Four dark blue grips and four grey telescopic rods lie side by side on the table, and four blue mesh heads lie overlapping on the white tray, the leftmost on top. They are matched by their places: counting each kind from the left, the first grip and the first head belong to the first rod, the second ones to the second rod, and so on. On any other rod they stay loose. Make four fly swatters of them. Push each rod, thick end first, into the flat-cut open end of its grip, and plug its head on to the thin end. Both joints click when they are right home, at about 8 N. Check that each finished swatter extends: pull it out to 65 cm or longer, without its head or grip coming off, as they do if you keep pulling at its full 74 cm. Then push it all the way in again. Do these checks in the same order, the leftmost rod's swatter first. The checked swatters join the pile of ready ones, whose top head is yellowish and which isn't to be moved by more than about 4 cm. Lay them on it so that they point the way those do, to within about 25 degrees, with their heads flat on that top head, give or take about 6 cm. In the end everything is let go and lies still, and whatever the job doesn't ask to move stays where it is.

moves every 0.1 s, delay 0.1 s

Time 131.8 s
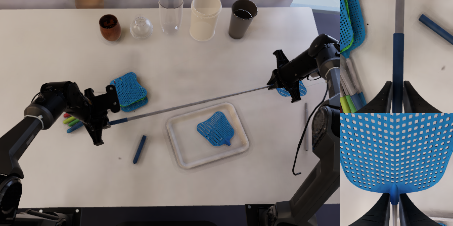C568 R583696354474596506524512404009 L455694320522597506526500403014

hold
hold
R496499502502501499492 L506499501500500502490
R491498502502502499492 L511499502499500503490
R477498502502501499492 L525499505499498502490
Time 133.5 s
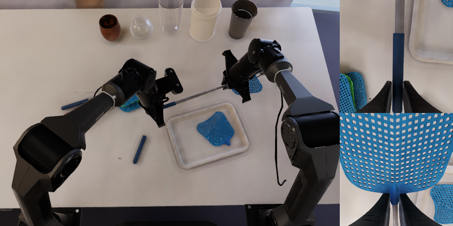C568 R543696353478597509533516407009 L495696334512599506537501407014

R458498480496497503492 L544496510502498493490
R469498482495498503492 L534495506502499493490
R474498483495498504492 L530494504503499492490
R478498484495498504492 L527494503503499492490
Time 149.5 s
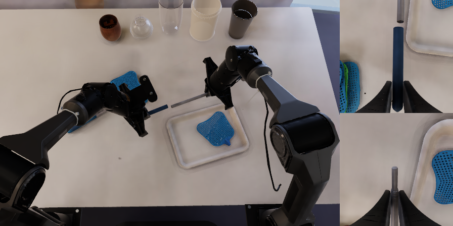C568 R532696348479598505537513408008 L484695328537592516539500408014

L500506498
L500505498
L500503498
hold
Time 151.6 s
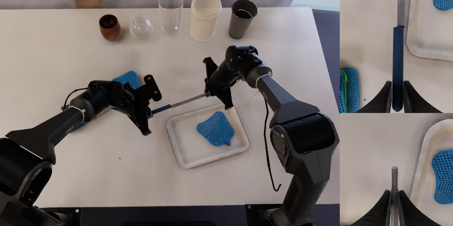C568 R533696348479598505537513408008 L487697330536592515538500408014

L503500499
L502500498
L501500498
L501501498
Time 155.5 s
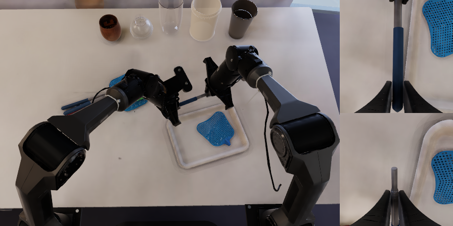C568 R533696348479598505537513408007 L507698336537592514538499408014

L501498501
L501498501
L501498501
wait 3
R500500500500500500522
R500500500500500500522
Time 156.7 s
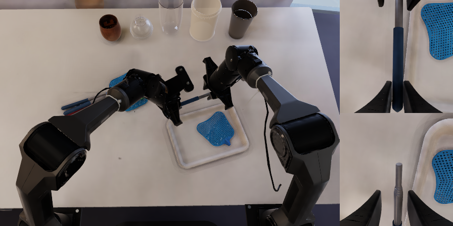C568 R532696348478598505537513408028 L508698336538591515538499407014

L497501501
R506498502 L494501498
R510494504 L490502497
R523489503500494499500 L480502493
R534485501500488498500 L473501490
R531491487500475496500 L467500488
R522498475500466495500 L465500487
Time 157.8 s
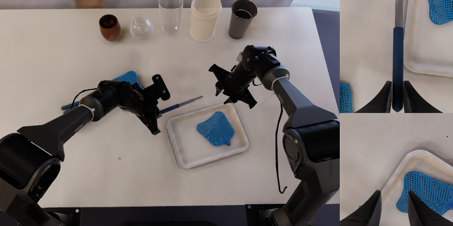C568 R543694339482598499579514440028 L491698329538591514539498408014

R508511461500456494500 L489500496
R508511462501456494500 L494500497
R508511463501456494500 L496500498
R509511465502456494500 L497501498
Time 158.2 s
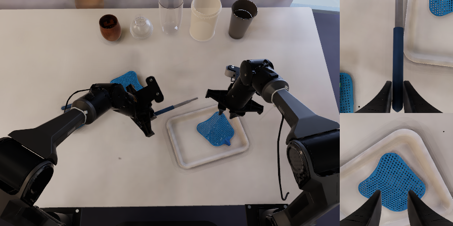C568 R545697327489599492598509484028 L489698328539591515539499408014

R509512466502456494500 L497501498
R509512466501456494500 L497501498
R508511467501457494500 L498501499
R508510468501459495500
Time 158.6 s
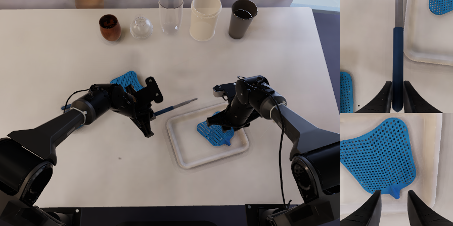C568 R547700315498600491595505530028 L488698328538591515538499408014

R507508475501468496500
R506507482501476497500
R504504490501486498500
R503502495501492498500
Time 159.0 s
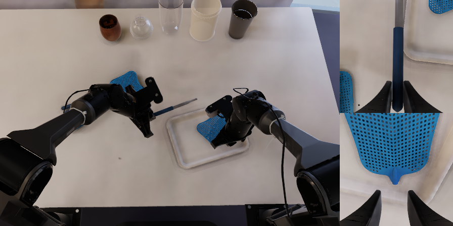C568 R549702309503600492583502556028 L488698328538591515538499408014

R503502497500496498500
R503502497
R503502497
R503502497
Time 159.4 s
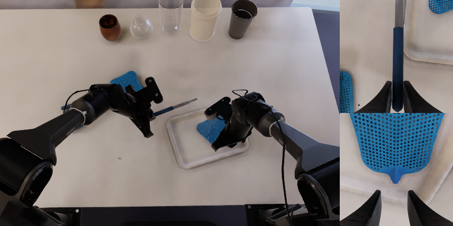C568 R549702309504600493581501558028 L488698328538591515538499408014

R503502498
R502501498
hold
hold
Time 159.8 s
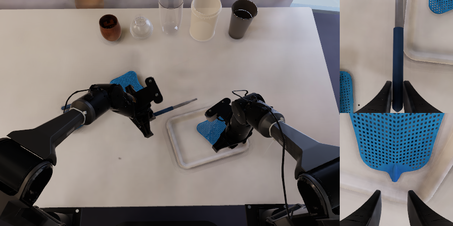C568 R550702308505600492581500559028 L488698328538591515538499408014

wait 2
R500504500
R500507501499501500500
R500517501498503500500
R500525501497504499500
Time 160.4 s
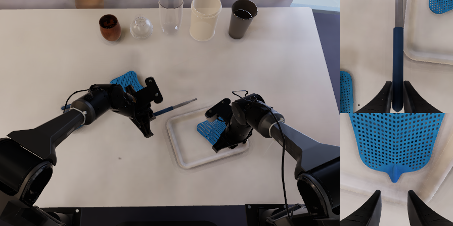C568 R550704309505600493581500559028 L488698328538591515538499408014

R500527500497504499500
R500524500498503499500
R500517500
R500512500
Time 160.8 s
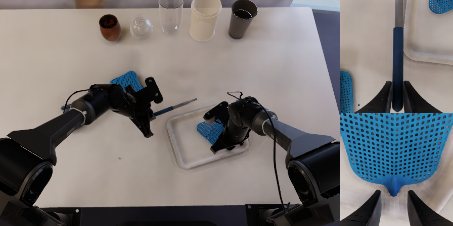C568 R550711309506599491581501558028 L488698328538591515538499408014

R500507499
R500505499
R500504498
R500504498
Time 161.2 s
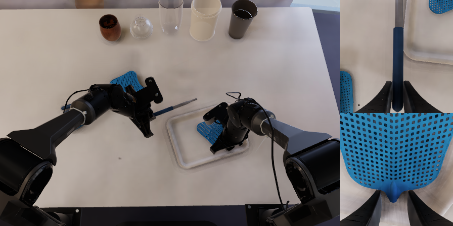C568 R550712309506599491581501558028 L488698328538591515538499408014

R500503498499502500472
R500503499499502500472
R500503499499502500485
R500503499499501500492
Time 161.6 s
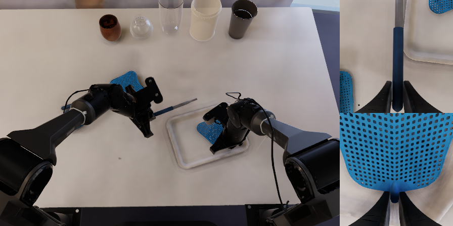C568 R550712309506599491582500558008 L488698328538591515538499408014

R500502499499501500492
R501502499499501500492
R501497499
R500492499
R499479502501506501492
R498466505502511502492
R495464512502523504492
R493469518502532505492
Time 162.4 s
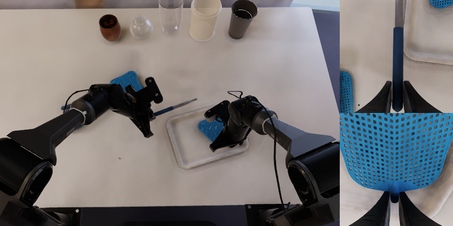C568 R549706310504599491588501548008 L488698328538591515538499408014

R491477521502539505492
R491482522501541505492
R490486522501542505492
R490487523500542505492
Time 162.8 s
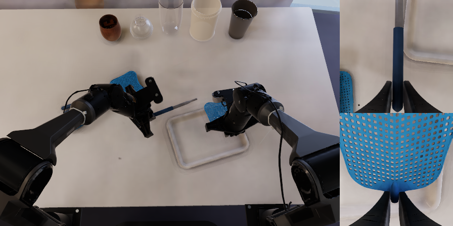C568 R546702317496600492600505506008 L488698328538591515538499408014

R490487524500542505492
R490487525500542505492
R489487527500542505492
R488486529500542505492
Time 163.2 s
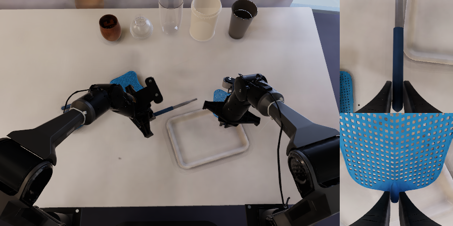C568 R542700325489599496591509459008 L488698328538591515538499408014

R486486534501542505492 L502500501
R485486537501542505492 L505500502
R482487542501540505492 L510499504
R480487547501538505492 L515499507
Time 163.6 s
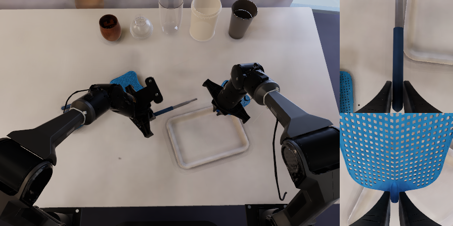C568 R538699337484599502562511422008 L489697329539591515539499408014

R482488539501528504492 L515500506
R485488528501519503492 L513502503
R491490513501509501492 L508503501
R495490505 L504503499
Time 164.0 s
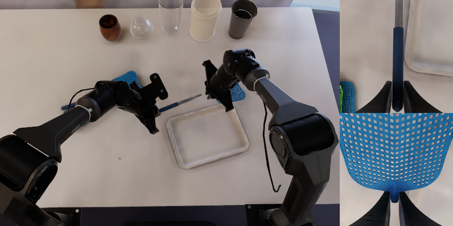C568 R533698348482598507537513408008 L492697331539591516539499408014

R498491501 L502503499
R500491501 L502503498
R500491501 L502503498
R500490501 L502503498
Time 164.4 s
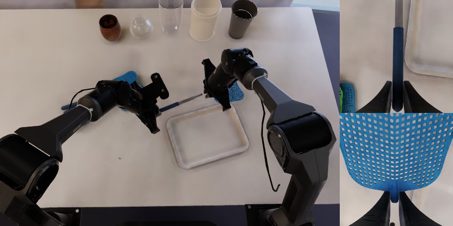C568 R532698348482598507536513407008 L492697331539591516539499408014

R500491501 L502502499
R500493500
R500494500
R499496501
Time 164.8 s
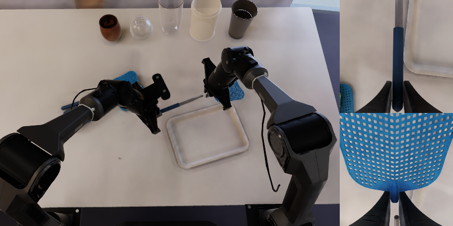C568 R532697348483598507536513408008 L493698330538591515538499408014

R500498500
hold
hold
hold
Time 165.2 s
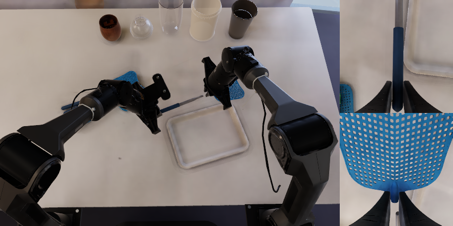C568 R532696348482598508537514408008 L493698330538591515538499408014

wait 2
L502501502
L503501504
L503501504
L505500504
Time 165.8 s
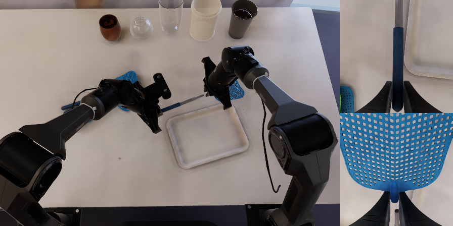C568 R532696348482598508537514408008 L494698331538591515538499408014

L506500503
L505500502
L503500501
hold
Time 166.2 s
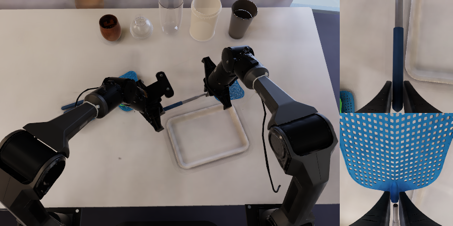C568 R532696348482598508537514408008 L495698332538591515538499408014

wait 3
L501500501
L502500501
L504500502
L505500502
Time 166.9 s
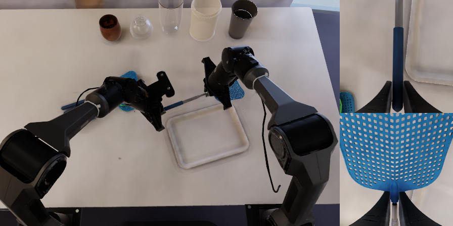C568 R532696348483598508537514408008 L496698333538591515538499408014

L506500502
L505500502
L505500502
L505499502
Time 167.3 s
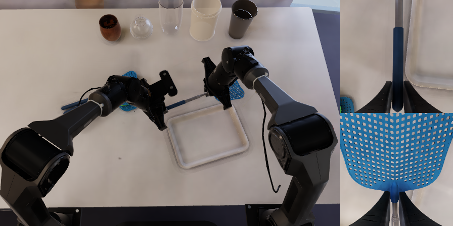C568 R532696348483598508537514408008 L498698333538591515538499408014

L503499501
L502500501
hold
hold
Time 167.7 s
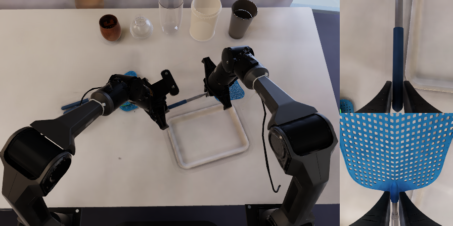C568 R532696348483598508537514408008 L499698334538591515538499408014

hold
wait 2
R485499492497499504492 L512490508505499496490
R470498484495498507492 L523481515509497491490
R459497477493497510492 L532472521512496488490
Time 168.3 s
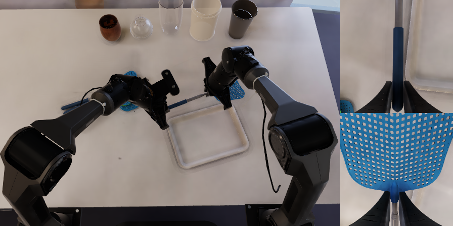C568 R532696348482598508537514408008 L499698334538591515538499408014

R447496469490496512492 L540463528515494484490
R450496470491496511492 L539464526515495485490
R453497471491496510492 L538465525514495485490
R457497473492496509492 L535465524513495486490
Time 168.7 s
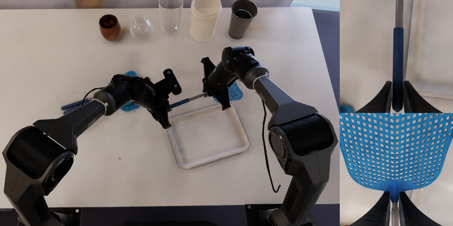C568 R531696348480598507536514408008 L501698335539591516539500408014

R457497473492495509492 L536465524513495486490
R456497473492495509492 L536465524513495486490
R455497472492495509492 L536465524513495486490
R454497472492495509492 L536464523513495486490
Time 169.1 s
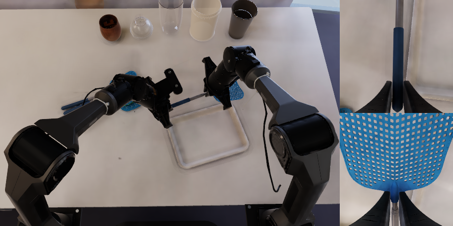C568 R532696348480598507535514407008 L502698335539590516538500408014

R453498472492495509492 L536464523513495486490
R468499481495496505492 L525476516509497491490
R483500490498497501492 L513488509505498496490
R494501496500498499492 L504495503501500499490
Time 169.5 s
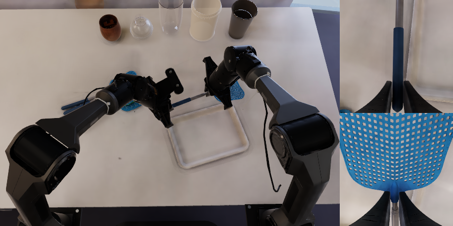C568 R533696348481598507536514408008 L502698335539591516538500408014

R504501502501499497492 L495502497498501502490
R502501502 L497502498
L498501500
L498501500
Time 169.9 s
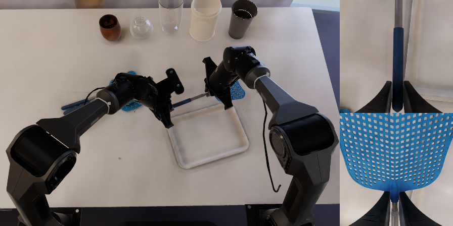C568 R533696348482598507537513408008 L502698335539591515538499408014

R497500501 L498501500
R497500501 L498501500
R498500501 L498501500
L498501500
L498501500
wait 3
R504500501 L495500498
R508500502 L491500496499500501490
R518500504500502500492 L480501491499501503490
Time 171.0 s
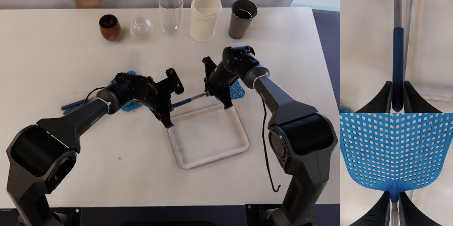C568 R532696348482598507537513408008 L502698335538591515538499407014

R530500507 L469500486498502504490
R544500511501504500492 L459500483498503505490
R553500512501504499492 L453501482497503506490
R555501510501504499492 L450502480496503507490
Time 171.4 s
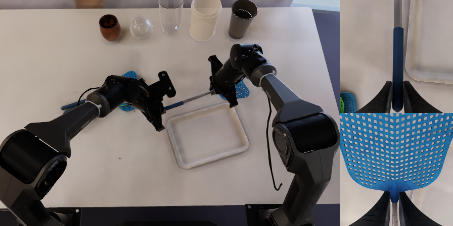C568 R540696351481598507535514407008 L493697332536592515536501407014

R555501508500504499492 L449502479496504507490
R555501506500504499492 L447504478495504508490
R556501506500504499492 L446506477494504508490
R556500505501504499492 L445508477494503509490
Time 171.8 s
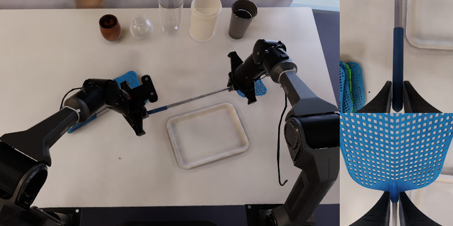C568 R555697353481598508531513406008 L480695327533594513532502405014

R556499505501504499492 L444508478494503509490
R556498505501503498492 L443508480494503510490
R556498505501503498492 L443507481495503509490
R554498504502503498492 L446506482495503509490
